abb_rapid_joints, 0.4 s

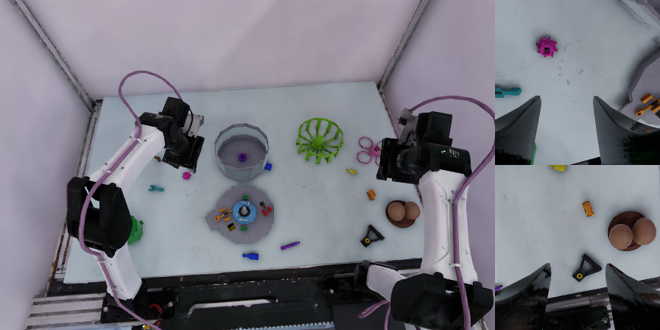R joints -17 69 71 -62 -3 -4, 251 -384 215, 49 -12 -86, -23 -97 0, 51. L joints -19 111 93 -56 2 4, 378 173 114, 25 -13 -96, -39 -92 2, 50. Camera -91 5 923, 49 -2 -87, -7 -100 -1
T_ROB_R: MoveAbsJ [-17.5,69.2,71.2,-61.9,-2.8,-4.2], vmax, fine, tool0;
T_ROB_R: g_MoveTo 50.6;
T_ROB_L: MoveAbsJ [-19.2,111.1,92.8,-56.0,1.5,3.6], vmax, fine, tool0;
T_ROB_L: g_MoveTo 50.1;

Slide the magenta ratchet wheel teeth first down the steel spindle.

T_ROB_R: g_MoveTo 51.7;
T_ROB_L: MoveAbsJ [-17.0,114.9,90.4,-50.7,0.1,1.3], vmax, fine, tool0;
T_ROB_L: g_MoveTo 48.4;
